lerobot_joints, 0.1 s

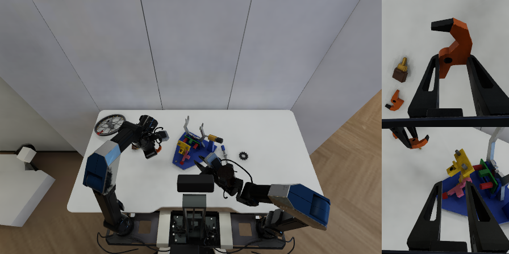R joints 63 87 -33 -38 -18 6, 218 -15 193, 70 66 -26, 69 -73 0, 27. L joints -22 105 -86 57 -4 42, 299 202 116, 19 -13 -97, -89 -43 -12, 32. Camera -139 4 951, 57 2 -82, 2 -100 -1
{"right_j1.pos": 63.2, "right_j2.pos": 87.4, "right_j3.pos": -33.2, "right_j4.pos": -38.4, "right_j5.pos": -17.9, "right_j6.pos": 6.1, "right_grip.pos": 27, "left_j1.pos": -21.8, "left_j2.pos": 105.3, "left_j3.pos": -85.9, "left_j4.pos": 57.3, "left_j5.pos": -3.6, "left_j6.pos": 42.3, "left_grip.pos": 33}

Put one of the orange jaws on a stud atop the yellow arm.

{"right_j1.pos": 63.2, "right_j2.pos": 87.4, "right_j3.pos": -33.2, "right_j4.pos": -38.4, "right_j5.pos": -17.9, "right_j6.pos": 6.1, "right_grip.pos": 28, "left_j1.pos": -27.3, "left_j2.pos": 105.7, "left_j3.pos": -87.9, "left_j4.pos": 55.9, "left_j5.pos": -3.3, "left_j6.pos": 30.9, "left_grip.pos": 0}
